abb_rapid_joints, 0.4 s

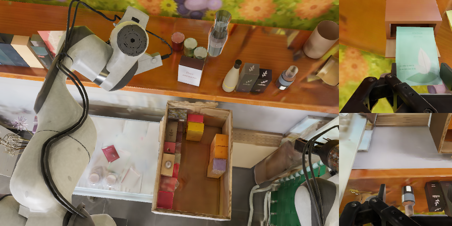R joints -3 -64 -7 -161 -4 127 -8, 348 -359 534, 49 1 -87, 1 100 1, 88. L joints 21 -10 -28 -122 28 142 -57, 623 270 551, 53 31 -79, -49 87 0, 65. Camera 68 37 1350, 37 4 -93, 12 -99 0
T_ROB_R: MoveAbsJ [-3.4,-63.6,-7.4,-161.4,-3.6,127.3,-7.8], vmax, fine, tool0;
T_ROB_R: g_MoveTo 87.6;
T_ROB_L: MoveAbsJ [20.9,-10.0,-28.2,-122.2,28.2,141.5,-56.7], vmax, fine, tool0;
T_ROB_L: g_MoveTo 64.8;

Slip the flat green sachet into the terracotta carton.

T_ROB_L: MoveAbsJ [21.7,-5.7,-28.9,-127.0,36.8,148.3,-65.5], vmax, fine, tool0;
T_ROB_L: g_MoveTo 24.8;
